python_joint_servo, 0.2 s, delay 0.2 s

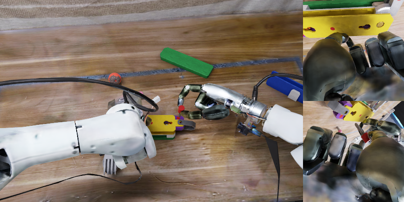R joints -48 -39 -8 -97 8 16 31, 509 -112 133, -5 92 -38, -100 -6 -1, 13, tips -7 -147 241, -7 -168 241, 5 -144 145, 30 -140 147, 46 -147 132. L joints -17 29 93 -108 -69 74 63, 544 -13 69, 13 -23 -97, 88 48 1, 0, tips -38 162 224, -40 169 226, -22 150 141, 1 149 140, 15 160 128. Camera 29 42 881, 57 -9 -82, -15 -99 0
right.servo_j([-0.841, -0.681, -0.136, -1.687, 0.135, 0.283, 0.537])
right.gripper.move(0.013)
right.move_thumb(-0.007, -0.147, 0.241)
right.move_index(-0.007, -0.168, 0.241)
right.move_middle(0.005, -0.144, 0.145)
right.move_ring(0.030, -0.140, 0.147)
right.move_little(0.046, -0.147, 0.132)
left.servo_j([-0.294, 0.506, 1.617, -1.891, -1.210, 1.288, 1.098])
left.gripper.move(0.000)
left.move_thumb(-0.038, 0.162, 0.224)
left.move_index(-0.040, 0.169, 0.226)
left.move_middle(-0.022, 0.150, 0.141)
left.move_ring(0.001, 0.149, 0.140)
left.move_little(0.015, 0.160, 0.128)

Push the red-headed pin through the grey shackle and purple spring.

right.servo_j([-0.833, -0.653, -0.157, -1.601, 0.126, 0.346, 0.528])
right.gripper.move(0.000)
left.servo_j([-0.290, 0.503, 1.621, -1.885, -1.203, 1.279, 1.096])
